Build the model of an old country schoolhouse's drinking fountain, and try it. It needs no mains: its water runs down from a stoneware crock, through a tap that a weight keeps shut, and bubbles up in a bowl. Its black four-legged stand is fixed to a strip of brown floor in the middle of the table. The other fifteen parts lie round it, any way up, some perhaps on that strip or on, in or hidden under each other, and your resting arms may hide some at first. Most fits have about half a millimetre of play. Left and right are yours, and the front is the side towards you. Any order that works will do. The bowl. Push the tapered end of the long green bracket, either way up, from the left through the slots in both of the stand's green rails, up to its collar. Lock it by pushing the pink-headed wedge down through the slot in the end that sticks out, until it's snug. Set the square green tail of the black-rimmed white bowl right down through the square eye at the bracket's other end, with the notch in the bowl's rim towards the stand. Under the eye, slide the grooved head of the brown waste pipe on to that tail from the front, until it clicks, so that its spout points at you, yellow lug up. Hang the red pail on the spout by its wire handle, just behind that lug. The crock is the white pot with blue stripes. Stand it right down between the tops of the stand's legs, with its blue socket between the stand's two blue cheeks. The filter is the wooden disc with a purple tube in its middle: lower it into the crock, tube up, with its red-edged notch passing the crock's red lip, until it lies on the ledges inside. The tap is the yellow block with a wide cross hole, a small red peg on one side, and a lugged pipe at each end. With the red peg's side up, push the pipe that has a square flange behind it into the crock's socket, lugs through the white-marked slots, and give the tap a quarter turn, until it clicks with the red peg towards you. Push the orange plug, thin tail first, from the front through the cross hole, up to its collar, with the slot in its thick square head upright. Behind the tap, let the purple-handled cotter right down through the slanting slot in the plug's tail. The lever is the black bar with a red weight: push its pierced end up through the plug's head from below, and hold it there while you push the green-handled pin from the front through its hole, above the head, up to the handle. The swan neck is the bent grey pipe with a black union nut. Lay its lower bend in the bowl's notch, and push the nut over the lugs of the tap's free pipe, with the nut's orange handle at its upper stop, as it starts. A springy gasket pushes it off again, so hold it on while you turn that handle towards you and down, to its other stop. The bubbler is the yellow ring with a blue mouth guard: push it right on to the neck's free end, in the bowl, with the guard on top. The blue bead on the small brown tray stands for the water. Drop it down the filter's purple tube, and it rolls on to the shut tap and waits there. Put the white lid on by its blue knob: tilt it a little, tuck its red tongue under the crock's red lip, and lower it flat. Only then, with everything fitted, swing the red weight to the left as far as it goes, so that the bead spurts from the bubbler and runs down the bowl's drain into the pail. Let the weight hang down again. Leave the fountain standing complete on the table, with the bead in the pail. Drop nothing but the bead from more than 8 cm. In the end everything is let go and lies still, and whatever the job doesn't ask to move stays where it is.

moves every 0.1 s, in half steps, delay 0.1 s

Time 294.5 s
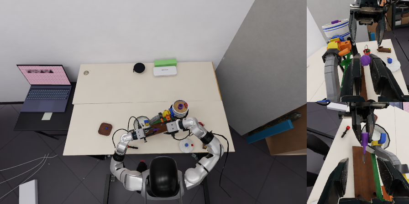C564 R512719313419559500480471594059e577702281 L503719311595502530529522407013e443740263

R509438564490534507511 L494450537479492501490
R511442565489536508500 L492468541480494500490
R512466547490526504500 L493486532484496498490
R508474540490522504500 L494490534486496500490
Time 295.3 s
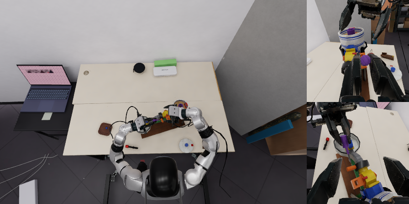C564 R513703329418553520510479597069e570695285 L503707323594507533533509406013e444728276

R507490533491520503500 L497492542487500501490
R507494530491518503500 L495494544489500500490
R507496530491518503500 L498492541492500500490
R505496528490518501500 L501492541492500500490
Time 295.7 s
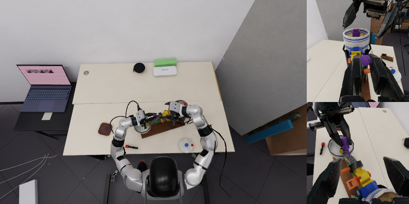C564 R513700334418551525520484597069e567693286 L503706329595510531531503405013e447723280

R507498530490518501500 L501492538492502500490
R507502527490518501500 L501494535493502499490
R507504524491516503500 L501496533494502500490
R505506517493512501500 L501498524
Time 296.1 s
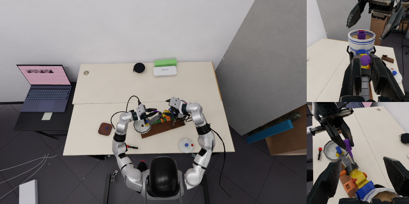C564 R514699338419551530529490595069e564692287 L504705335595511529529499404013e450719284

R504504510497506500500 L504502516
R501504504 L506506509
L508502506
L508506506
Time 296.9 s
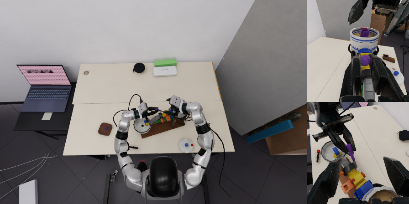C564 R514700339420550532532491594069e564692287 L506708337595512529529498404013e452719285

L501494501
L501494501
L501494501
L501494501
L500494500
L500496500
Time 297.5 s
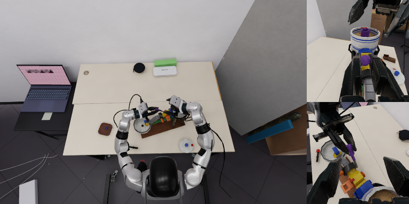C564 R514700339420551532532491594069e564692287 L506708337595512529529498404013e452719285

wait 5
L504498501500500503490
L508498503500498506490
L511506503499498507490
L511518503499498507490
L510516502
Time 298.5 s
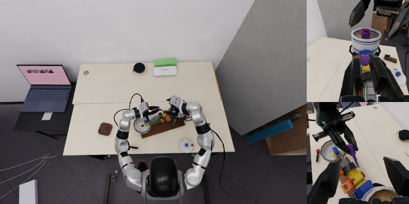C564 R514700339420551532532491594069e564692287 L507707338594514530530499405013e453718286

L506510500
L503508500
L501506499
L501506499
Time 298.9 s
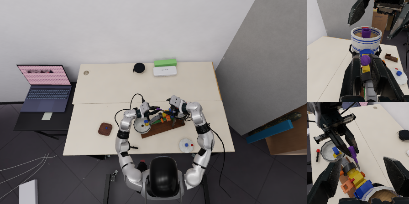C564 R514700339420551532532491594069e564692287 L508708338594514530530500405013e453718286

L501506499
L501506499
L501504499
hold
hold
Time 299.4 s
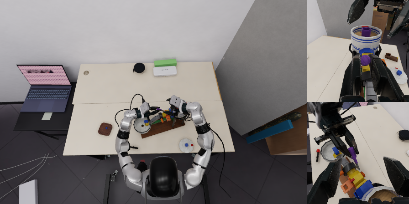C564 R514700339420551532532491594069e564692287 L508708338594515530530500405013e453719286

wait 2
L504508501
L507514501501500499490
L508518503
L508514503504500496490
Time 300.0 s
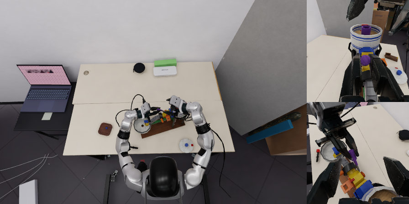C564 R514700339420551532532491594069e564692287 L508710338594514530530501405013e454720286

L508514503
L510514502
L506508500
L504502501
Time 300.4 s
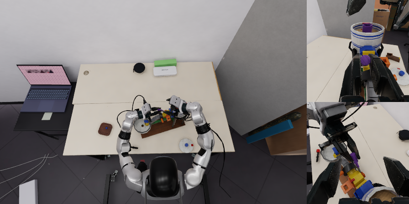C564 R514700339420551532532491594069e564692287 L510713339594513531531500405013e454722286

hold
L503502500
hold
L501502501
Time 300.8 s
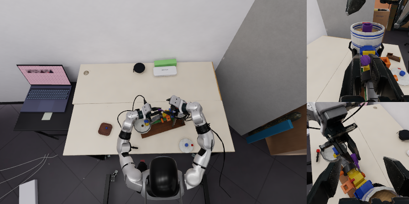C564 R514700339420551532532491594069e564692287 L510713339594513531531501405013e454722286

L503500500
L503502500
L501502501
L501502501
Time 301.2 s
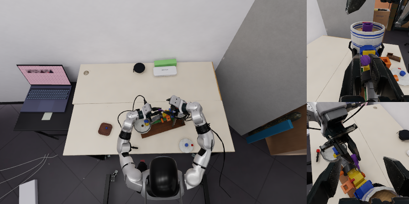C564 R514700339420551532532491594069e564692287 L510713339594513531531501405013e455722286

L503502500
L503502500
L503504500
L503502500
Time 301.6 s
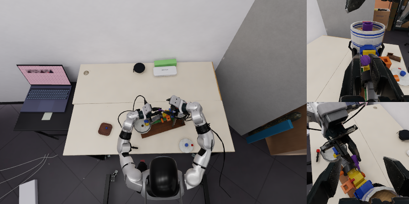C564 R514700339420551532532491594069e564692287 L511714339594513531531501405013e455723286

hold
hold
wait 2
L501502501
L501504501497502497490
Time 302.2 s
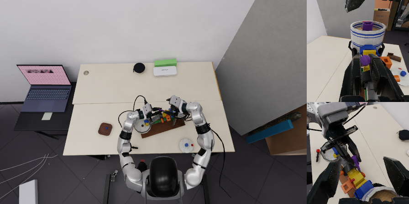C564 R514700339420551532532491594069e564692287 L511714339594513531531501405013e455723286

L500506503494502494490
L500506503494502494490
L504510504
L507512504
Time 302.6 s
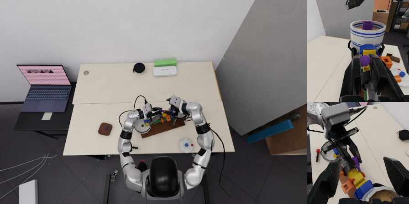C564 R514700339420551532532491594069e564692287 L512715340595512529530498405013e456724286

L508514503
L506510503
L506512503
L508512503
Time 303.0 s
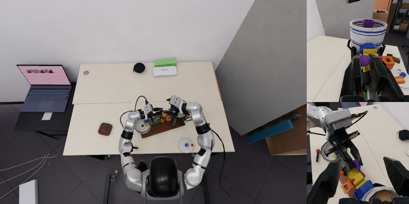C564 R514700339420551532532491594069e564692287 L513717340595511529530498405013e457725286

L508512503
L503508503
hold
hold
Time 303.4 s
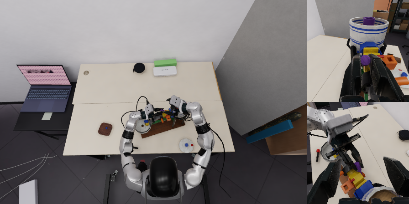C564 R514700339420551532532491594069e564692287 L514718340595511529530498405013e457725286

hold
R503506483501494496460 L500500500500500500514
R505512465501486493460
R512524444506478486465 L500498500500500500509
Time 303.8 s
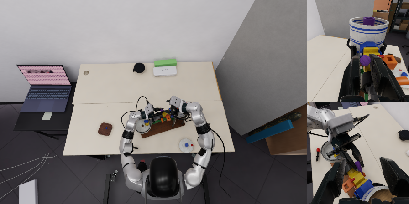C564 R515701337421552531530489595037e566692286 L514718340595511529530498405025e457725286

R516532431507474482485
R513524442507478487495
R518528446514478483500 L499498499
R530534448519478479500
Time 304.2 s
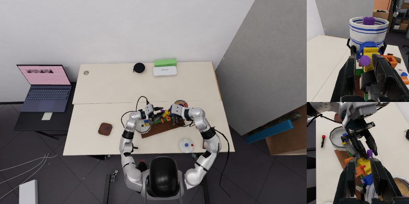C564 R519705328423559524516482597023e573694282 L514718340595511529530498405025e457725286

R526526461517484483500
R526526466519484482500 L489496497
R536530471524484479500 L479496493
R551538469529482472500 L466494488
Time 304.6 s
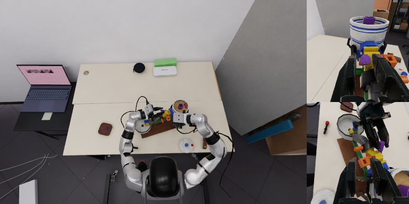C564 R525711321428565525505469595023e580696276 L512719340595512530530498405025e456725285

R546540469531478469500 L459490484
R544540474530478468500 L461488485
R546542475526476466500 L466488485
R544544476520474466500 L471488478500502503520
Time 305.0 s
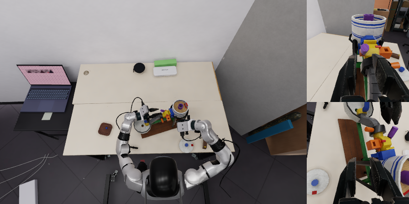C564 R534718316438573528486454588023e586697268 L505718338595512530530498405025e451725283

R544548476517472466500 L469490469501504510520
R547550476515470466500 L462494453501508521512
R548552475510468465500 L455498440501510527500
R550554479506466466500 L450504434500510531500
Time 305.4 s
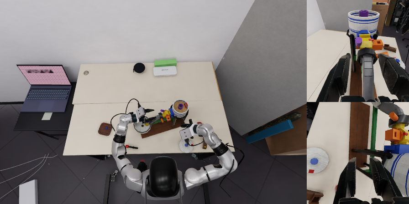C564 R542726312449582526461452579023e588698263 L498718332593523528528502404044e445723279

R553556479505466468500 L450510432500512531500
R557556486503468469500 L450514437500512531500
R558554488503470469500 L448518441498512530500
R557550495503472472500 L448522447498510530500
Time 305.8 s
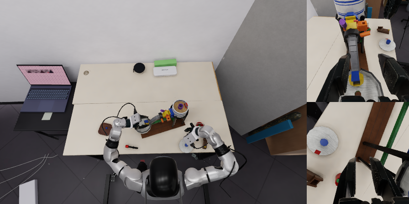C564 R550735309461590519438459567023e589699261 L489720321588542521520507402044e438718272

R555550499505474473500 L447526451501510530500
R555548505505476473500 L448530456501510530500
R552546508506476475500 L445530461501508530500
R549544513507478476500 L448534467503508528500e478468455
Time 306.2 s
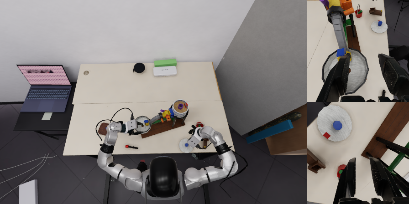C564 R559743310474595517420469552023e589701262 L478727311579560515512508401044e432713264

R551542515506478477500 L451536470503508528500e481466457
R546540519507480479500 L456540473500508525500
R545538523509482480500 L462542473497508523500
R542536523509484480500 L459542476498508524500
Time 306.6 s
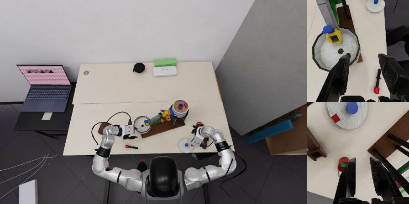C564 R565749313482596519412476540023e589703264 L472733306571570511506509401044e430710259

R541532524509484480500 L456544478500508525500
R538530524509486483500 L461542483500508525500e496478479
R536528526509486483500 L462542484498506524500e497476480
R537526523507488485500 L462544484498506521500
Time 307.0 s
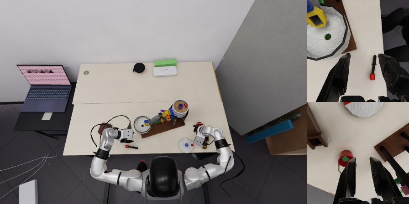C564 R570754318490597523406483529023e588705267 L465740303559580507499509400044e429708255

R535524522506490486500 L466546483497506520500
R534524520504492487500 L465542487498506518500
R531524520503492486500 L468538490498506518500
R531522517503492486500 L466538491500504517500
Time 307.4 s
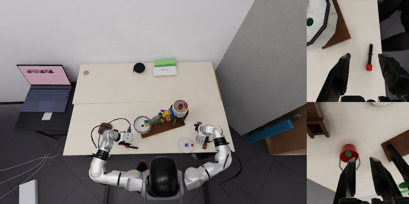C564 R574758322495596527403490521023e587708270 L461747299551586501493506400044e429706254

R531522517503492486500 L466540491498504518500
R531518514503494489500 L468538493497504517500
R528520512499494490500 L469536494498504516500e500494500
R528518509497496491500 L470536493497502514500e501494499
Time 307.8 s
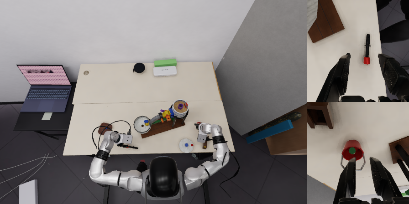C564 R577761325500596528401496515023e585709273 L457754298543590499488504401044e429707253

R528518509497496491500 L470536493497500514500
R524510505499500493500 L472536494497500511500
R516504502 L472534497498500513500
R507502499 L472532497498500513500
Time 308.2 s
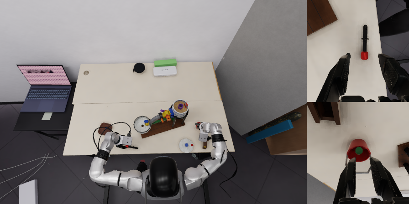C564 R580763327503596527401499512023e584710275 L454759296537593496485502401044e429707253

R506502497 L475530497498500513500
R506502497 L479522498498500510500
R506502497 L480518500499500507500
R506502497 L482518501499498507500
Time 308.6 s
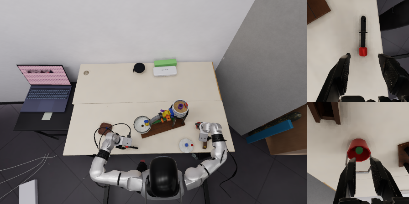C564 R580763327503596527401499512023e584710275 L451763296532595495483501402044e429708254

R506502497 L483516500499498507500
R504500499 L483516500499498507500
L480516500500498508500
L482516501500498508500
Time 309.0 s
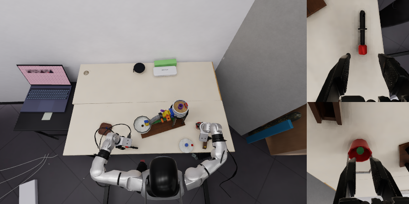C564 R581763326503596527401500513023e584710275 L450765296528596494481500402044e429710254

L486510500500498506500
L489506500
L490502501
L490502501
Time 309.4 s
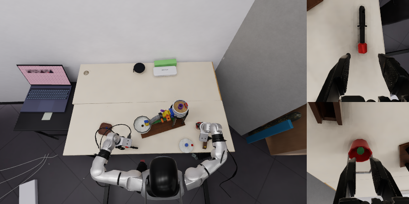C564 R581763326503596527401500513023e584710275 L449766296527596494481499402044e429710255

L490502501
L490502501
L493502501
hold
Le501490501
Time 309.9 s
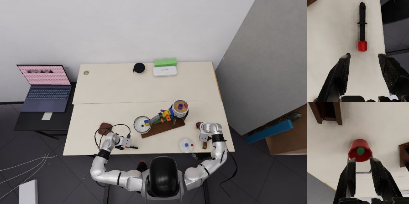C564 R581763326503596527401500513023e584710275 L448767296527596494482499402044e429710255

Le501490501
L499502496
L501504493
hold
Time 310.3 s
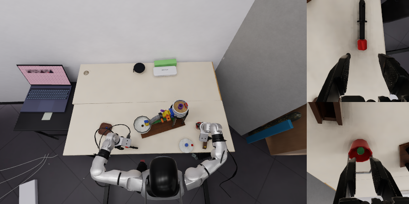C564 R581763326503596527401500513023e584710275 L448767296526596494482499402044e429709255

L501496504
hold
hold
hold
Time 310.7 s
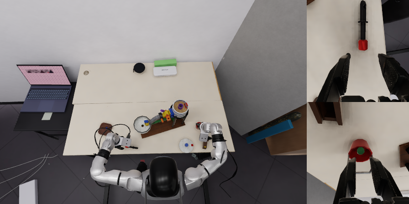C564 R581763326503596527401500513023e584710275 L448767296526596495482499402044e429709255

hold
hold
R501510507503498500500 L504516499
R504520513506496500500 L507530499500498500500
R507518513506496500500 L506530500
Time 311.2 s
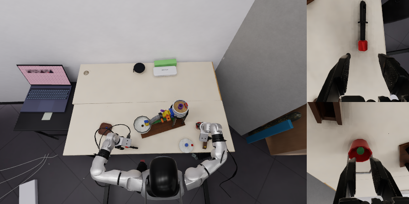C564 R581764327503596528401499512023e584710275 L449768296527596495483499401044e429710255

R503518511 L504528499
R503516509 L503526497
R501518507501498499500 L503526497
R504518504 L504522499500498503500
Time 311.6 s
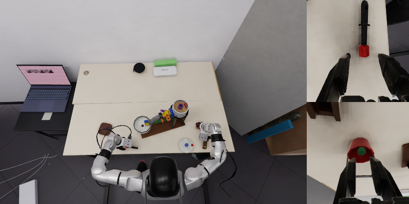C564 R582766329502595530401499511023e583712275 L450773296527596495483499401044e429712256

R501518504 L503520500
R499518504 L501520499
R501518501 L504522496
R501516501 L503518497
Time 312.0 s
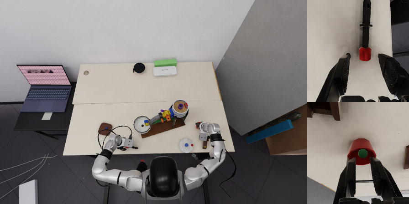C564 R582768330502595531401499511023e583713276 L450775296527596495485500401044e429713256

R500512500 L501512499
R500508500 L500506500
R499506499 L499504499
R500506497 L500504500
